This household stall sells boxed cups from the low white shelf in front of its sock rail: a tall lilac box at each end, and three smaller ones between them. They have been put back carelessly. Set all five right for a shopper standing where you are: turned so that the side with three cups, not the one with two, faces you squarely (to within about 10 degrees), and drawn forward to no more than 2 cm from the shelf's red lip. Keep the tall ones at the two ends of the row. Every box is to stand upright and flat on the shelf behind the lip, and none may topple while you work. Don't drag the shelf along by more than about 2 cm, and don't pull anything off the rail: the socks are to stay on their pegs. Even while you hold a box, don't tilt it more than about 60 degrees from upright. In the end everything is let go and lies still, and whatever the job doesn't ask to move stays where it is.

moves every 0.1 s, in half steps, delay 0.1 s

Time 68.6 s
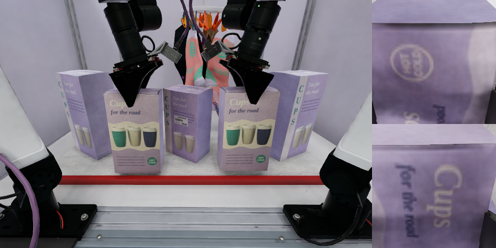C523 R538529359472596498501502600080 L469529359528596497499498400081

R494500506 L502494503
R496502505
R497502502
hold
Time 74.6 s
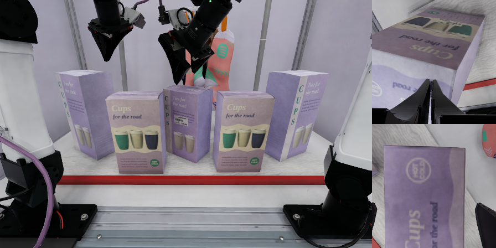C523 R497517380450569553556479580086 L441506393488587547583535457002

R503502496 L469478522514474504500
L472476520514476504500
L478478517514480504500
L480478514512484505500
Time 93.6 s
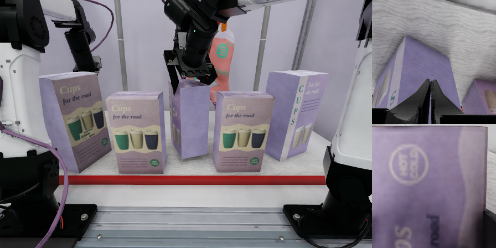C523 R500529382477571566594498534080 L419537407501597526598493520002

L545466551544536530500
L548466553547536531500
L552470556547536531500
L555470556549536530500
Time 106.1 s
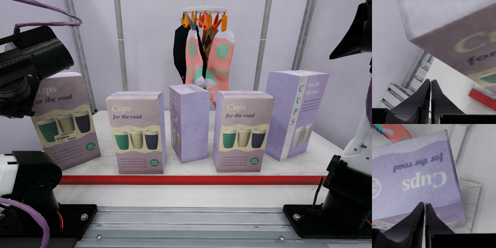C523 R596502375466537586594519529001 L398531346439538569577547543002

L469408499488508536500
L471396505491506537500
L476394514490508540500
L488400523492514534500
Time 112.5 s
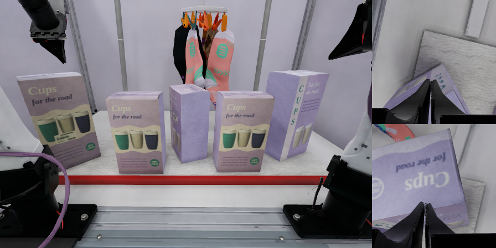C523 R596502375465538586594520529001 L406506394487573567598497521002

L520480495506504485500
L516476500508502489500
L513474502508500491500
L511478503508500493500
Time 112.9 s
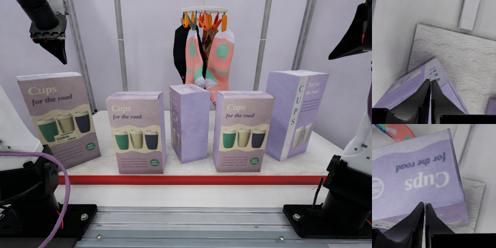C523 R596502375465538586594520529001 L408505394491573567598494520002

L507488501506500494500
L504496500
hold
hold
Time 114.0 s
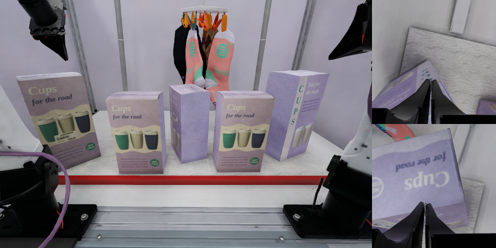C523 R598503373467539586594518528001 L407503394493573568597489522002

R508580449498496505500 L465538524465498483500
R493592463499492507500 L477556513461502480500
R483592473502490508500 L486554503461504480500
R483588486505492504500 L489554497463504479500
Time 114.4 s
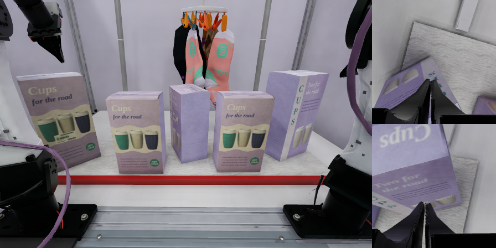C523 R600517366466541584594521527001 L401508399497582557595485528002

R486584496507496501500 L488556495463504479500
R487582505509498500500 L491562492461504480500
R492580514511500496500 L491568489460504479500
R492580523511500499500 L494572485460504479500
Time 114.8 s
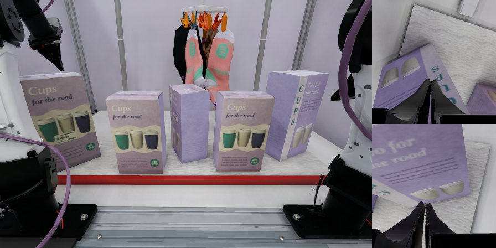C523 R598531365465542584594521528001 L397515401504590543593481532002

R491576525510500501500 L497568483462502478500
R494574526508500502500 L501578477459502477500
R499574526508502502500 L503586473458502475500
R498558522507502501500 L508574473463502479500
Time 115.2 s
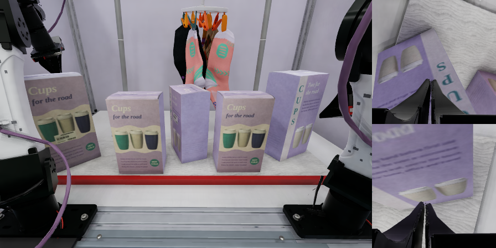C523 R596544368464540584593521529001 L396525400511595529590478537002

R500548516507502501500 L513584463462502478500
R501536513506502499500 L520594454457502476500
R499536510 L521596452457502476500
R495528512 L518600455457500476500
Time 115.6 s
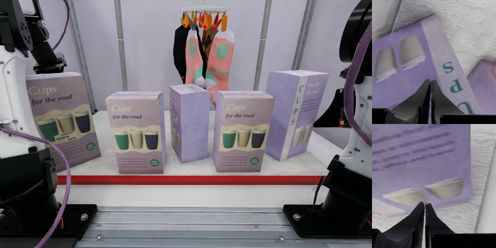C523 R596551370465538585593520529001 L397536395519597514588477542002

R500516516 L517602456457500476500
R502508515 L515584462463500479500
R504510519 L511578471463500479500
R503514521 L506572478463500479500
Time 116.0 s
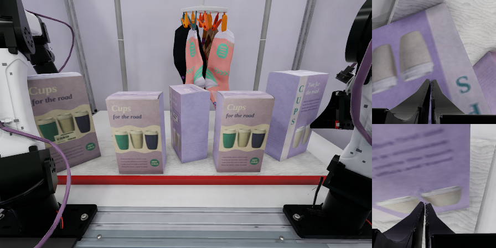C523 R596551372465537586593518531001 L398548392526597500586477546002

R506516531496502505500 L513554479470500483500
R510516538496504505500 L521536477476500486500
R515516542497504504500 L532510475485502490500
R515512547 L542502472488502491500
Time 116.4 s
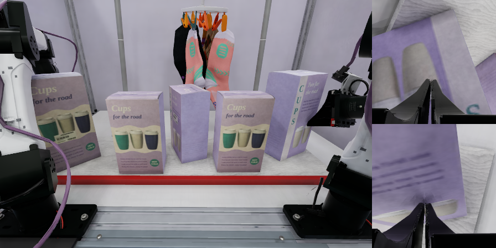C523 R596552378463537585593520531001 L397555392530595492585477548002

R512510550 L556500469485506490500
R511506551 L570494470484510493500
R508502551 L580488471485516494500
R509498548 L583486467485518494500
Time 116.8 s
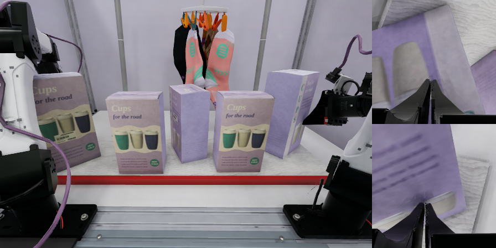C523 R597554384463537585593521531001 L404557390531594488586478546002

R508496535 L576488460484520495500
R508494523 L572488453482520496500
R523494501 L572488444477520497500
R540494485 L572488436476522498500
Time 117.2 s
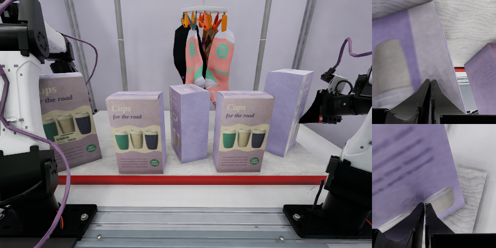C523 R597554387463538585593522530001 L413556390529594484590478537002

R536472478503510496500 L568488429475524500500
R520452475502518495500 L563488425474524503500
R496432468503528496500 L558486419475526505500
R495416462502540495500 L552486418475526505500
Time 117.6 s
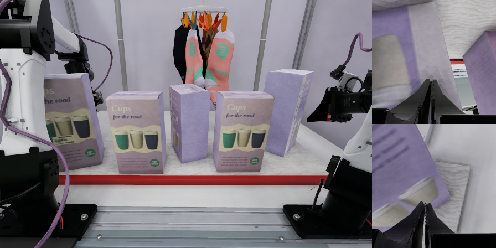C523 R602550385470537588595519525001 L422557386526594479594480528002

R498446469498534501500 L535488428477520504500
R502464467491540508500 L528488427477514504500
R506470467485546511500 L525488426477510504500
R508452466486556508500 L520488429479508503500
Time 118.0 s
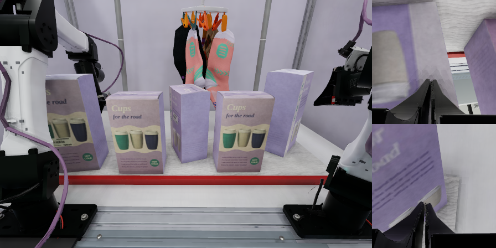C523 R601537381487536593599514509001 L428556382522594476596482519002

R508422466490560499500 L517488436477506504500
R514436476494548497500 L508488445479504503500
R520446479493550499500 L505488468479502503500
R523458480489552501500 L506488485478504501500
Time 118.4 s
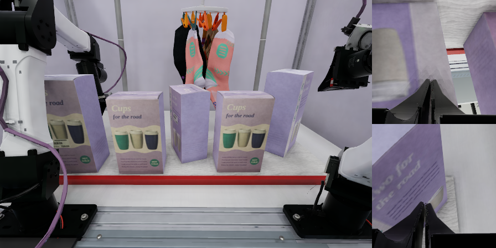C523 R599523377506534594599509491001 L429556380521594475597483518002

R517462481490548499500 L507488492478504501500
R516434484498550492500 L507490487479504500500
R523424485501556490500 L505496476480504502500
R525436488502554492500 L506494469480502502500
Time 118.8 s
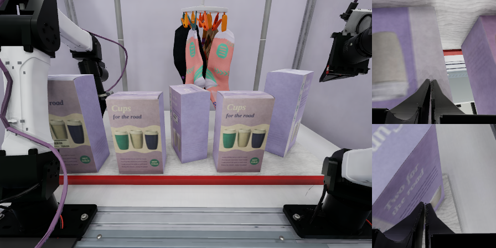C523 R595514377519536591597507477001 L429555382521594474597483518002

R520434498506560494500 L506494469480502502500
R516442507505568497500 L504494470480502502500
R516460507503560498500 L504496470480504502500
R508470514506564499500 L503496473482504501500
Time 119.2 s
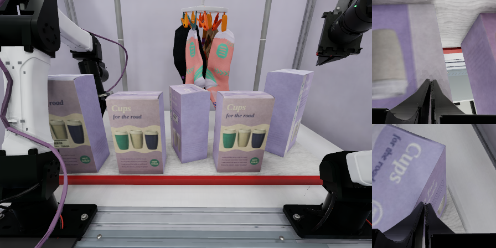C523 R588504380530533589594506466001 L430555381521594472597484518002

R505484513507568501500 L501498481487502501500
R485482518510564501500 L500498488491502500500
R473486525510560501500 L500496491
R476492523511562499500 L500496491
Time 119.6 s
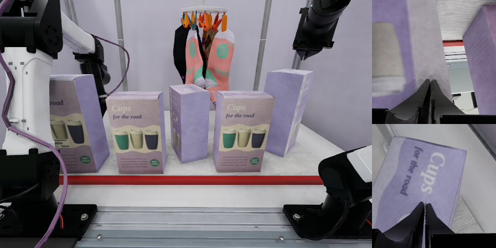C523 R581503385546535581585507448001 L430555380521592467597485518002

R473494517512556498500 L501496493
R490490506513546495500 L499496494
R498490501512542493500 L499496494
R509482495514538492500 L501496493
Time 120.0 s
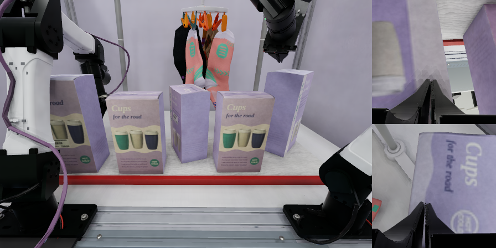C523 R572506391559536572576507435001 L430555380520592467597485518002

R503474501513534490500 L501496493
R502484503509528488500 L501496493
R509488500506524485500 L501496493
R513486495507520484500 L501496493
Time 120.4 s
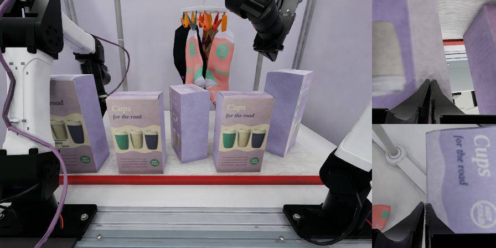C523 R568505393565536567568510428001 L430555380520592467597485518002

R513480495507518484500 L501496493
R512480498507516484500 L501496493
R510480501507514484500 L501496493
R512482500506514483500 L499496494
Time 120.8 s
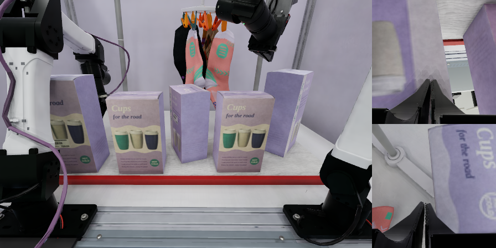C523 R566505394569536563564512424001 L430555380520592467597485518002

R514480497506510483500 L499496494
R519478496505508481500 L501496493
R522478494505506481500 L501496493
R523476496505504481500 L501496493
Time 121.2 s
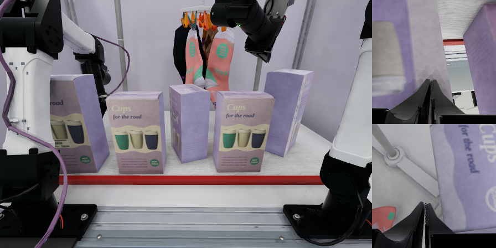C523 R565505394570536561562512422001 L430555380520592467597485518002

R521478497505504481500 L501496493
R520480498505502481500 L501496493
R518482499506502483500 L499496494
R514484501506502485500 L501496493
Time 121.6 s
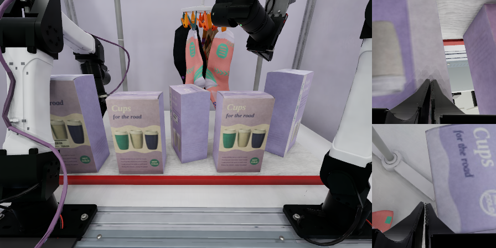C523 R566504394572533561561511422001 L430555380520592467597485518002

R510490501503502489500 L501496493
R506496499501500493500 L501496493
L501496493
R500504500 L501496493
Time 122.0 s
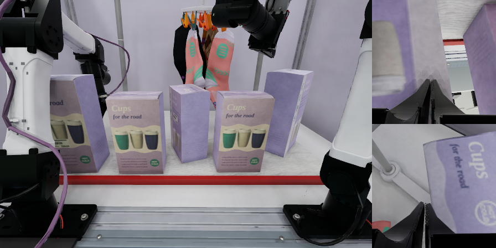C523 R568502394574528561561509422001 L430555380520592467597485518002

R498504501 L501496493
R498504501 L501496493
L501496493
L501496493
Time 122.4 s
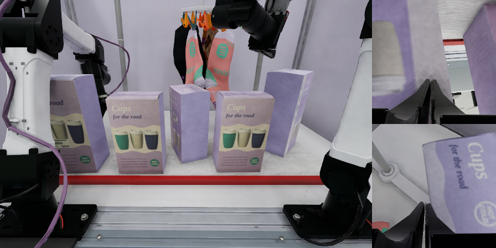C523 R568502394574528561561508422001 L430555380520592467597485518002

L499496494
L499496494
L501496493
L501496493
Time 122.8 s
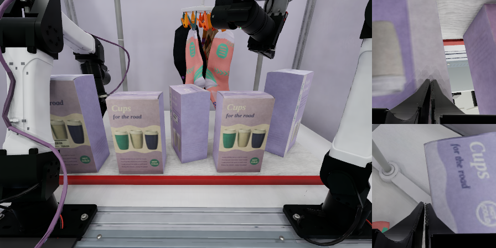C523 R568502395574528561562509422001 L430555380520592467597485518002

L501496493
L501496493
L501496493
L501496493
L499496494
L501496493
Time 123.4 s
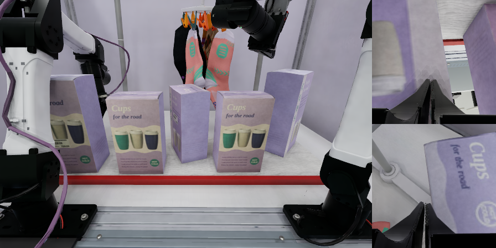C523 R568502394574528562562509422001 L430555380520592467597485518002

L501496493
L501496493
R476512514499496487500 L493476504507502501500
R454520528499490473500 L485454513519504501500
R446546539492490465500 L478440526530506504510
R450566546486494459500 L475432537537506504510
R467564544487498464500 L478438538537506504508
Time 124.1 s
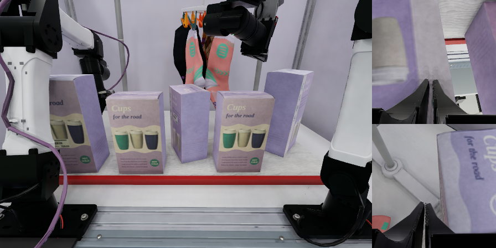C523 R561508397573524563566498425001 L429550382518595474598485513012

R486564540484504475500 L471456535531508510540
R501566534480508486500 L465474527524510514540
R509566532481512490500 L463484523519510517538
R517574527475514496500 L462514510510510517526
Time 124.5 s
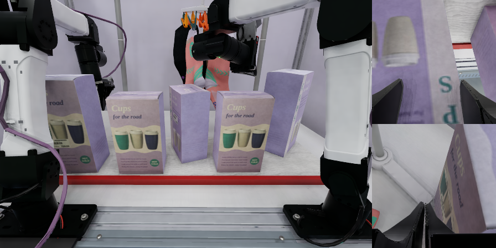C523 R560519402577523560563485424001 L426545385512598482599489507054

R521582520468516500500 L462540498501510518522
R520570514470514503500 L466554492497510515511
R521576504464514504500 L468576495498508513500
R520582495459512505500 L470588512503506510500
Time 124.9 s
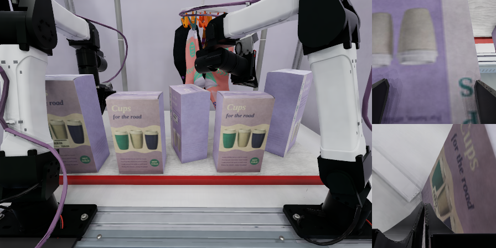C523 R563528404581529551558474423001 L423549380506596474600494503076

R515594487455508505500 L474594526511504508500
R513604481452504504500 L475594537516502507500
R506584483462502501500 L477580549522500506500
R499578489470498503500 L481564540522498506500
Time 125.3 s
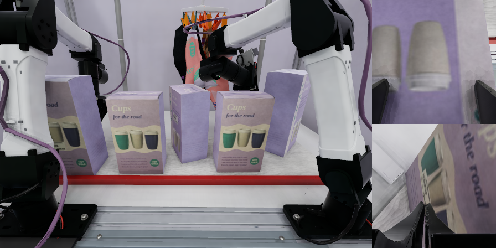C523 R566541401582541540556459428001 L421557376503595468600497500076

R494570494478498506500 L482552529521498504500
R498556488480506505500 L486546520521498504500
R501538486482514501500 L488536511520500503500
R505522481487514501500 L488526511518500504500
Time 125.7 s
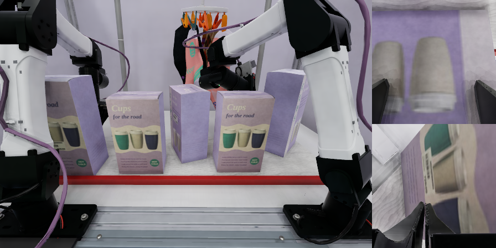C523 R566548399581546536556453432001 L420561376502595470600498499076

R509512475490512499500 L488522511515500503500
R513514465480504505500 L487524514513498502500
R512522461467498507500 L488524516511498503500
R512530456457492513500 L488524516511498503500
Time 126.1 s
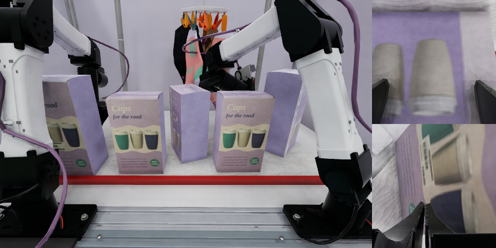C523 R566551395582549530555447435001 L420560375502596472600498499076

R509528463453490518500 L486524517511498503500
R511534459450492521500 L488522516511498503500
R514542451446492521500 L487520514510498501500
R519548444446496521500 L487520514510498501500
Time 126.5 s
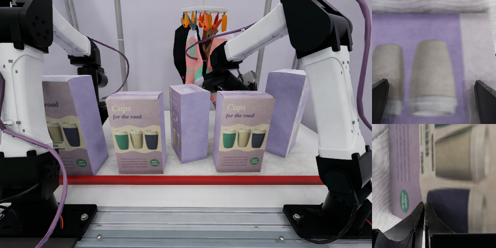C523 R567555392577559525561443446001 L420561375502596473600498499076

R520546438446496521500 L489520513508498502500
R521540440445498524500 L489520513508500502500
R522534437444498527500 L489520513508500502500
R521528440443498525505 L489520513508500502500
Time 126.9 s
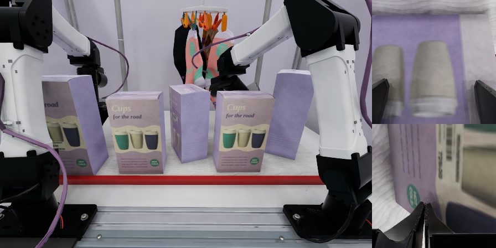C523 R569563385568572509570439462001 L420561376502596473600498499076

R521524440440498524505 L489518513508500502500
R521520444439494523500 L489518513508500502500
R521518444437492519500 L489518513508500502500
R522516446434490517500 L489518513508500502500
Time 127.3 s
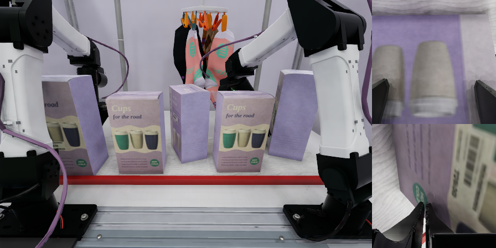C523 R571566380558581495578443475002 L420561376502596473600498499076

R524516445431486516500 L489518513508500502500
R524510450428484515500 L489518513508500502500
R523502455431482516500 L489518513508500502500
R523494459434480514500 L489518513508500502500
